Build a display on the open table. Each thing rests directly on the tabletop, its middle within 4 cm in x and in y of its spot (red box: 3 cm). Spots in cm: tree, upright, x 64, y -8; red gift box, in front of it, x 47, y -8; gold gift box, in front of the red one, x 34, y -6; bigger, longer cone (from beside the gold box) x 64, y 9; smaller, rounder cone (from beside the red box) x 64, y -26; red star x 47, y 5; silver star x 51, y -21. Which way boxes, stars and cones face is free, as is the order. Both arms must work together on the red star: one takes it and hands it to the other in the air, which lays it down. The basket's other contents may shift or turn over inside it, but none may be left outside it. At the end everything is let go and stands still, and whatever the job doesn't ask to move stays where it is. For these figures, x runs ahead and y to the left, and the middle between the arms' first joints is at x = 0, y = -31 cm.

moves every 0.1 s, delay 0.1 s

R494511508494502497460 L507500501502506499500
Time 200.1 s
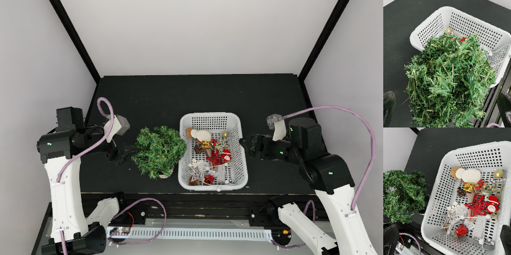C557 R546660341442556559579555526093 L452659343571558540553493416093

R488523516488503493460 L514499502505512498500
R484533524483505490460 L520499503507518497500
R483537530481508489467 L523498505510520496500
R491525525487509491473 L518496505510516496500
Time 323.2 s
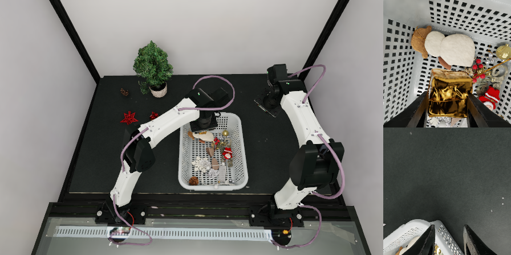C557 R571688396498590543574531441026 L507700378500597525598495522033

L469482498496502496500
R492501493498499501500 L468488498497505498500
R484501486497497502500 L466494497497507500500
R476502479496496502500 L458497498497509501500
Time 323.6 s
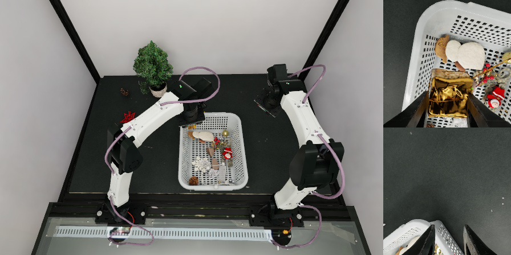C557 R570688396497590543575531441026 L496693379502597524597493521033

R480502479496497502500 L467495502499507500500
R478500473495497504500 L468496504500507499500
R476498470495497505500 L469500504501509498500
R469500464493496505500 L462507504500510499500
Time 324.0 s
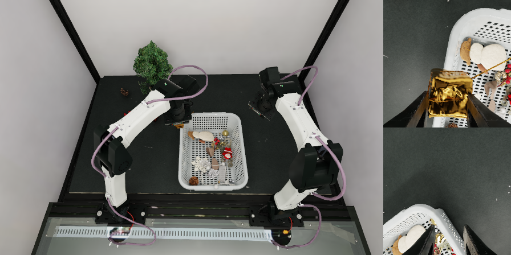C557 R564689392494591540577530444026 L484692380500597522598496517033

R475500470494496504500 L470504506500508499500
R475501469493497505500 L473505507502508498500
R476502468493497505500 L474511506502509498500
R470503463492496505500 L466519504501510499500
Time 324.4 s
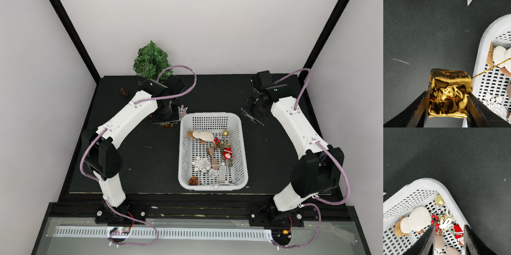C557 R555689385489593536579530447026 L472694381499598521599499512033

R475501469493497504500 L473512506501508498500
R476500469493497504500 L477514507503508497500
R477502469492498504500 L480519506503510497500
R472503464492496505500 L473528503502510498500
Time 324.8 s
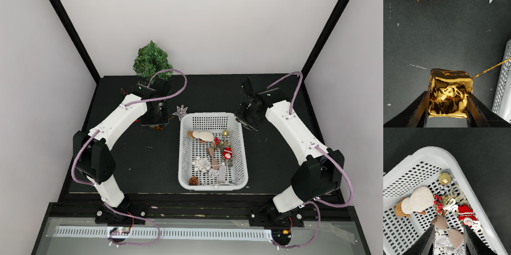C557 R547689378484594531581530450026 L461699381498598520600501507033

R477502469493497504500 L478520506502508497500
R478501468493498504500 L481521508503508497500
R477501468492498504500 L483524508504509497500
R472502464491497505500 L477531504503509497500
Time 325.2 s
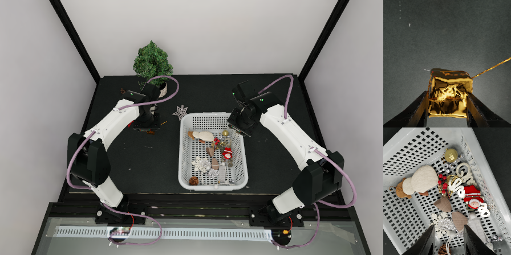C557 R538690371479594526583531453026 L452706381498598519600502502033

R479502469492497504500 L481525504503508497500
R479503469492498504500 L484525507504508497500
R478504468492498504500 L488528508505509497500
R472505463491496504500 L485536506505508497500
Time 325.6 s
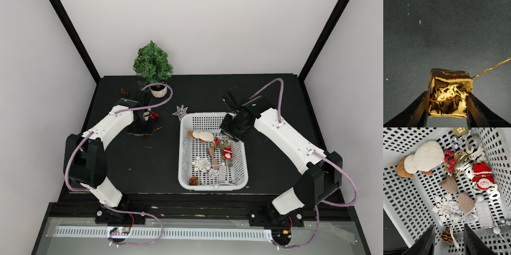C557 R530691364475595520584531456026 L444715381497598518600504496033

R479504470492497504500 L489528505504506497500
R479507471492498504500 L494524507505505496500
R479512471491498504500 L499522509505504496500
R473516467491496504500 L500528506504503495500
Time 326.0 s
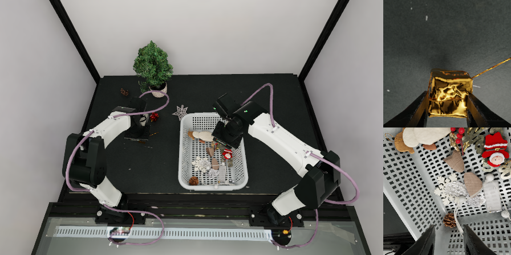C557 R523693355471595512586531459026 L439724380497598519600504492033

R470520469490497503500 L500522505502502496500
R470524472490500501500 L502515507502502497500
R471528475489502498500 L504508509502502497500
R473536477488503496500 L504507507501501498500
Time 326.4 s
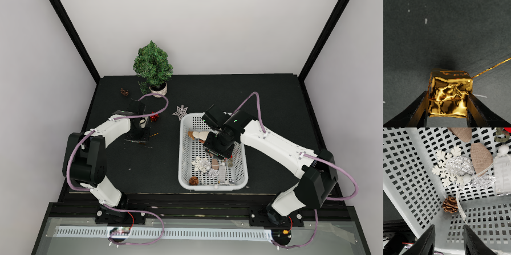C557 R514698346470595503587529461026 L438727381498598522600504491033

R476538479488504496500 L503507505
R481537482489504497500 L503507504
R486529486491504498500 L504506504501501497500
R488523488493503498500 L504505504501501497500
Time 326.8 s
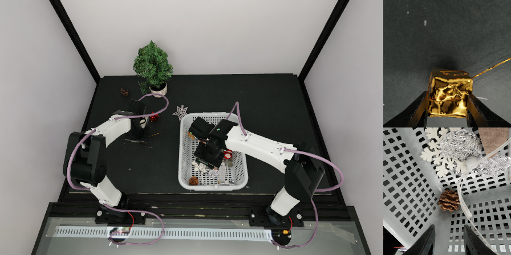C557 R507708340475597494588521458026 L438728382498598522600504491033

R489520490494502499500 L504505504501501497500
R491520489494502498500 L504505504501501497500
R493519489494502498500 L504505504501501497500
R495517490494502498500 L504506504501501497500
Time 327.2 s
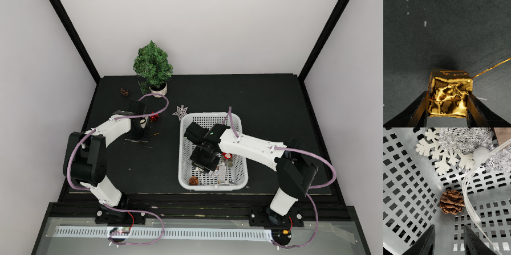C557 R504713338475596491588518456026 L438728382498598522600504491033

R496514491494501498500 L504505504501501497500
R497514491494501498500 L504505504
R497514491495501498500 L503506503
R497513491495501498500 L503506503
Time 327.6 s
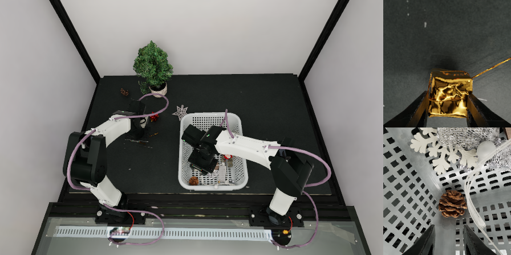C557 R502716337476596488588517456026 L438728382498597522600504491033

R498511491495501498500 L503506503
R500510492495501498500 L503506503
R501508493496501498500 L503506503
R502506494496501498500 L503506502
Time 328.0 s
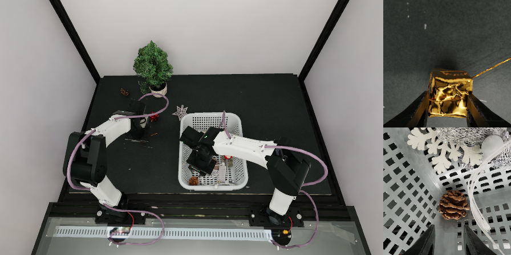C557 R501718337476596487588516455026 L438728383499597523600504491033

R502506494497501498500 L502506500
R502506494497501498500 L501505498
R502506494497501498500 L500504497
R503506494497501498500 L499502497
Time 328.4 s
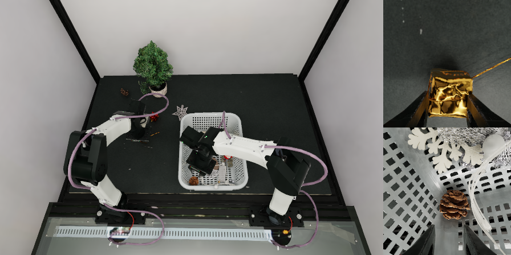C557 R501718337476596487588516455026 L439729383501597524600502490033

R503506494496501498500 L499501498
R503506494497500498500
R502505495497500498500
R502505495497500498500
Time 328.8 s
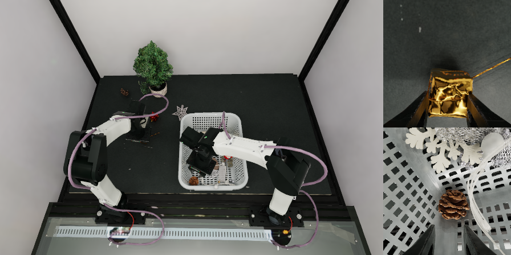C557 R501718336476596487588515455026 L439729383501597524600501490033

R502505495497500498500
R502504495497500498500
R502503495
R502503496
R502503495
R502503495
R502503496
R502503496
R502503496
R502503496
R502503495
R502502496
R502501496
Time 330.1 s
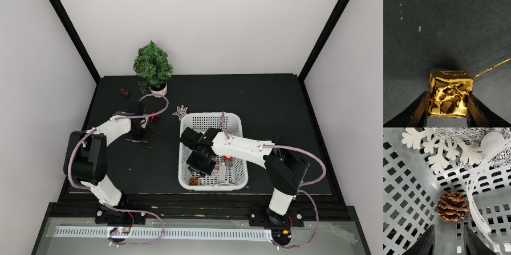C557 R501719336477596486588514455026 L439729383501597523600501490033

R502501497
R502501497
R503501497
R502500497
R502500497
R502500497
R503501497
R503501497
R502501497
R502505497 L500499500500500500522
R501509497 L500499500500500500522
R500512496 L500499501500500500517
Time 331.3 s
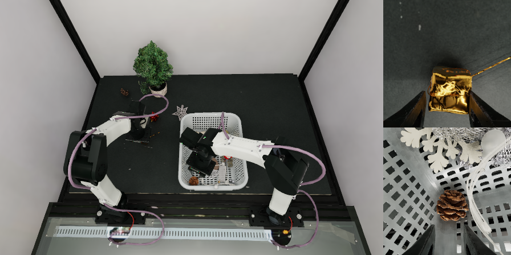C557 R501719336477596485588514455026 L439729383501597523600501490046

R499515496
R497511498 L501485503505500499500
R495506501 L501470505510500498500
R496502503 L500456507516500497500
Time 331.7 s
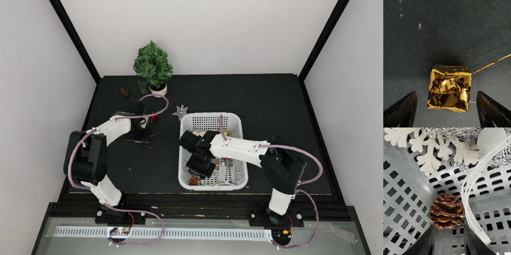C557 R501723334479596484588512455026 L439729382501597523600501490055

R497501502 L499445507520500496500
R497500502 L499453506518500497500
R497500502 L490461499512499498500
R497500502 L482469491507499499500
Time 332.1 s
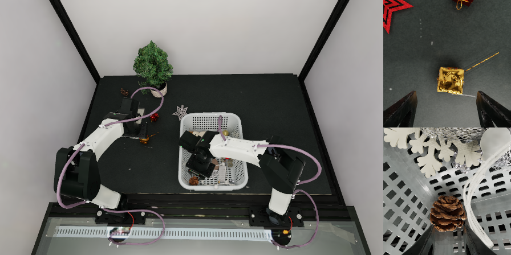C557 R501723335479596484588511455026 L438715384504592539600500491055

R497500502 L478473487504499499500
R497500502 L475472483504499499500
R497500502 L476472480504500499500
R497499502 L478476480503501499500
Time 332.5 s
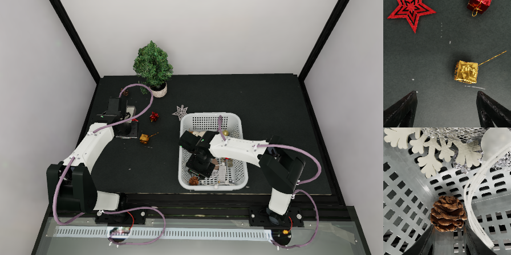C557 R501723335479596484588511455026 L430707380502590544600500496055

R498499502 L477476479503501498500
R498499501 L479478480502502498500
R498499501 L481479482502502498500
R499499501 L488481487502503499500
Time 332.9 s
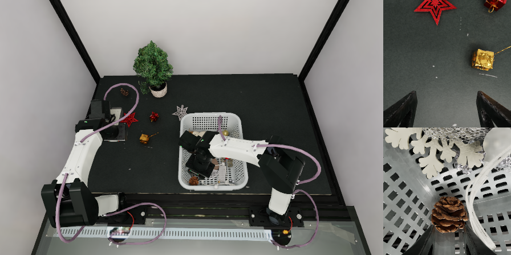C557 R501723335479596484588512454026 L421701374501589545600499500055

L492480492503503499500
L494479496505503499500
L493477499506503499500
L494477500506503499500
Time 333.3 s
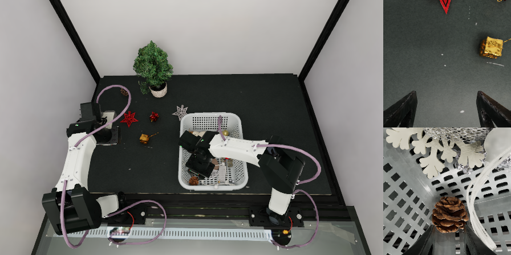C557 R500723335479596484588512454026 L416700369501590543600498501055

L496477502506503499500
L497478503506503500500
L497479502506503500500
L497479502507502500500
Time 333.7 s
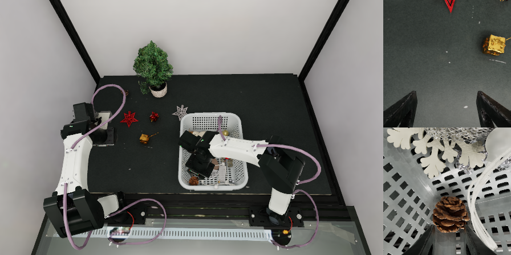C557 R500723335478596484588512454026 L414697367502590543600498500055

L497479503507502500500
L499481505507502500500
L501483507506502500500
L502484508506502500500
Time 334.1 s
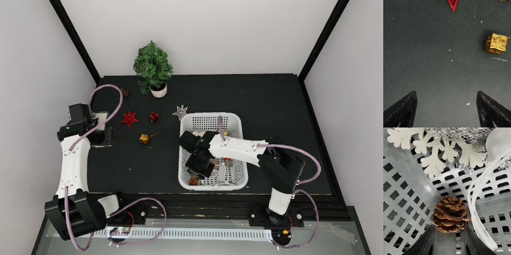C557 R500723335478596484588512454026 L412696365502590544600498501055

L502484508506502500500
L502484508506502500500
L502484508506502500500
L502484509506502500500
L502484509506502500500
L502484509506502500500
L502484509506502500500
L502484509506502500500
L502486508506502500500
L502492505504502500500
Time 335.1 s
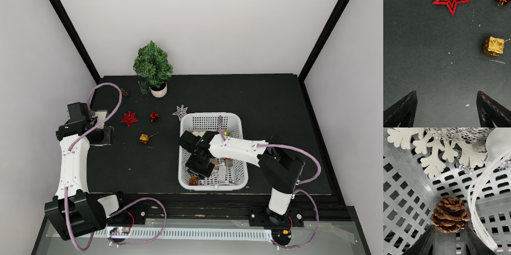C557 R500723335478596484588512454026 L412694367502589546600498500055

L501496502
L501497502
L500497502
L500498502
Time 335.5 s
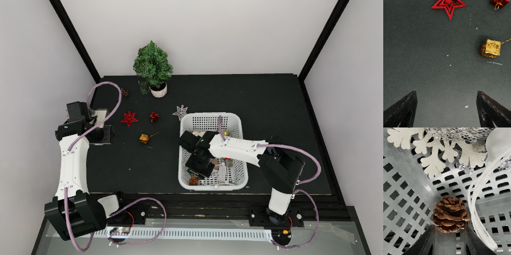C557 R500723335478596484588512454026 L413693367503588547600497498055

L500498502
L500498502
L500497502
L500497502
L500498502
L500498502
L500498502
R501500500500500501520 L500498502
R503500499500500500520 L500498502
R501505498500500500513 L500498502
R500509497 L500498502
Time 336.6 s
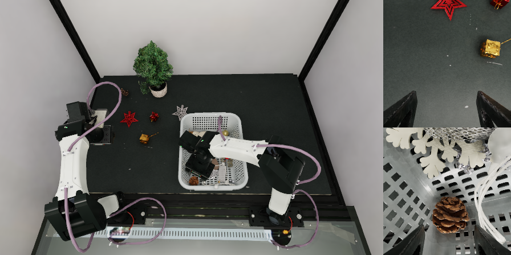C557 R500724335478596484588512454045 L413693367503588548600497498055

R499508498 L500499502
R498509499 L500499502
R497510498 L500499502
R497512498 L500500502
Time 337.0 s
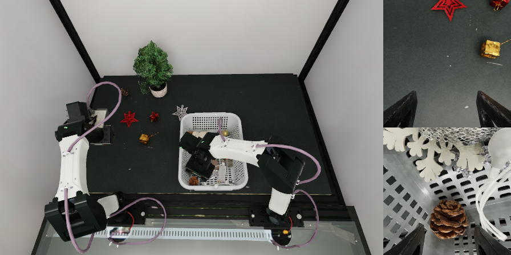C557 R500725335478596484588513454046 L413692367503588548600498498055

R498513496 L500500502
R497514496 L500500502
R497516495
R498515495
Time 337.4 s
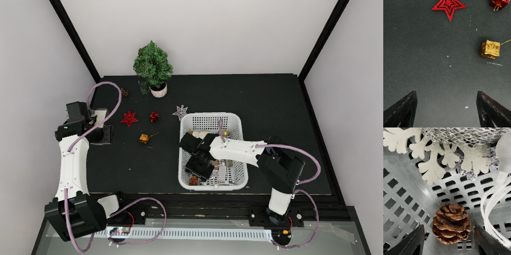C557 R500726335476596485587515453046 L413692367503588548600498498055

R500513495
R500511496
R500510496
R501509496
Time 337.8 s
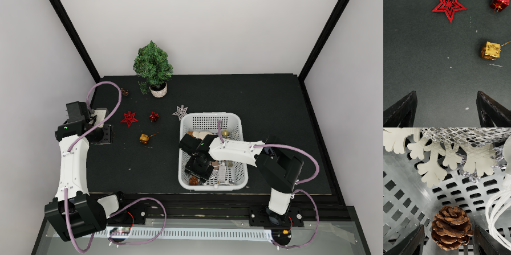C557 R499728335476596485587515453046 L413692367503587549600498498055

R501510496
R501510496
R501510495
R501510495
R501510495
R502510496
R502510496
R502508496
R501506497
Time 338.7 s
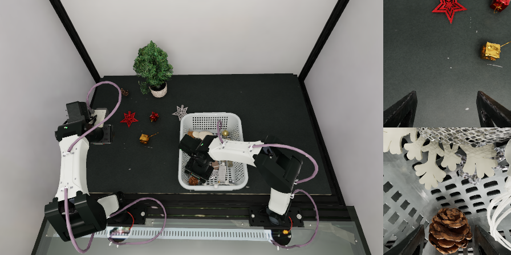C557 R499728335476596485587514454046 L413692368503587549600498498055

R501506497
R501506497
R501505497
R501506497
R501505497
R501506497
R501506497
R501506497
R501506497
R501505497
R501505498
R501503499
R501502500
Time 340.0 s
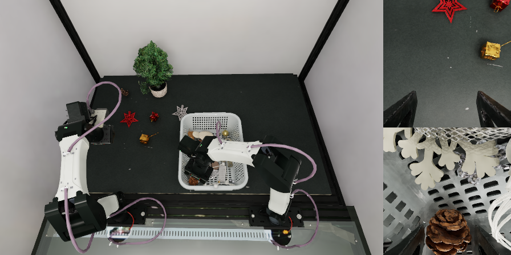C557 R499729334477596484588513454046 L413692367503587549600498498055

R501502500
R501502500500500500495
R501502500500500500495
R501502500500500500492
R501501500500500500492
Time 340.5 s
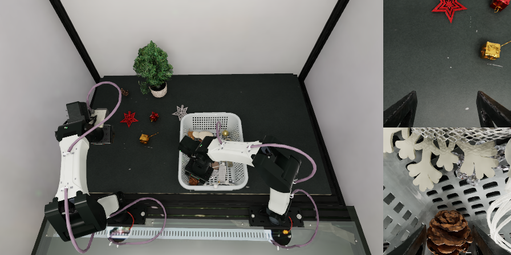C557 R499730334477596484588513454041 L413692367503587549600498498055

R500500500500500500492
R500500500500500500495
R500500500500500500506
R502491502
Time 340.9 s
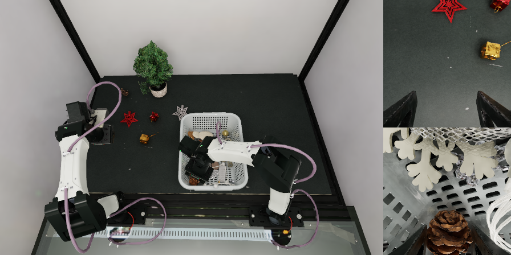C557 R499730334477596484588513454040 L413692367503587549600498498055

R504482504
R506469507501500501500
R508456510
R509445512503499502500
R510439513503499503500
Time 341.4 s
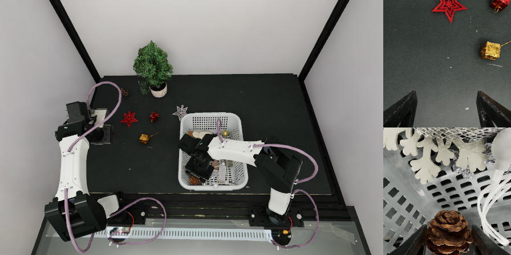C557 R500725335478596484588512453040 L413692367503587549600498498055

R513440511502498502500
R516444509
R516460504
R513473500
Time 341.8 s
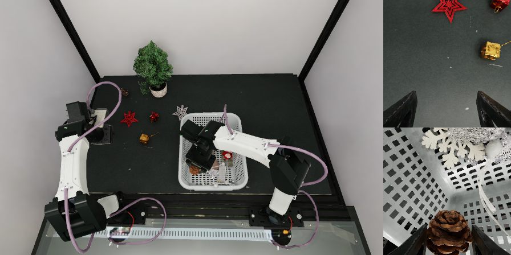C557 R501710339475596487587516453040 L413692367503587549600498498055

R511487495499497499500
R508493495499498499500
R504495496
R504497496499499499500
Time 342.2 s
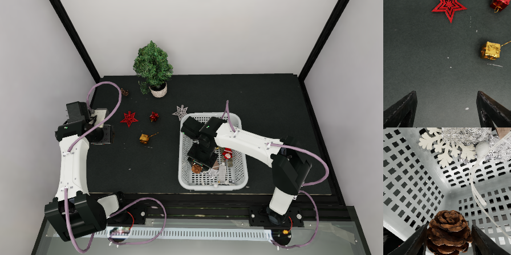C557 R503708339477596485587514453040 L413692367503587549600498498055

R504497496
R504496497
R504496497
R504496497
R504496497
R504496497
R504496497
R503496498
R501496499
R500496499
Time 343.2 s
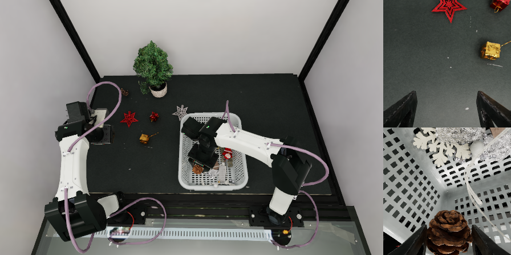C557 R504709338479596484587512453040 L413692367503587549600498498055

R500496500
R499496500
R499496500
R499496500
R500496500
R499496500
R499496500
R500496500
R504484509507499504500
R509471519513499507500
R513462531520499510500
R515457540524499512500
R514465548525495508500
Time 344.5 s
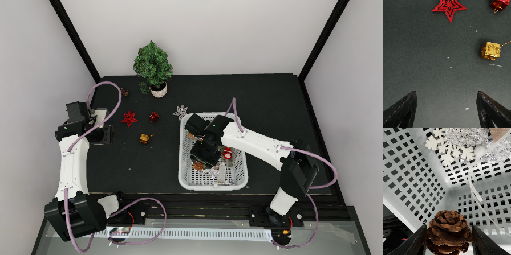C557 R506702341472596492587521455040 L413692367503587549600498498055

R510474552525491503500
R503485542520491500500
R498487546520489498500
R497492551520487496500
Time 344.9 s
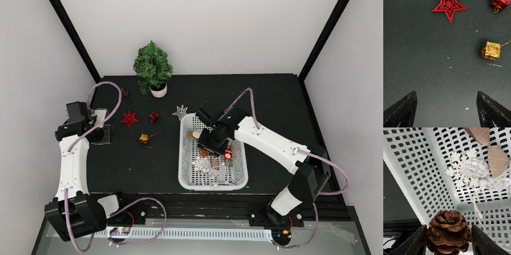C557 R510694351468594507588532464040 L413692367503587549600498498055

R497495546517489496500
R498496551519488496500
R497496553520487496500
R495494550519489497500
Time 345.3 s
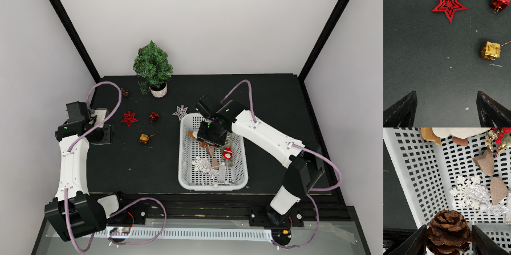C557 R510693360471595515592532478040 L413692367503587549600498498055

R494494556520488497500
R495495558521487496500
R495493553520489497500
R495494556521488496500
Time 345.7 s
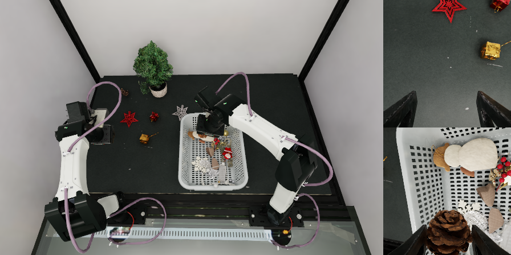C557 R509693372472593523595530493040 L413692367503587549600498498055

R495493558522487496500
R495492553520489497500
R495492558522488496500
R496491560523488496500
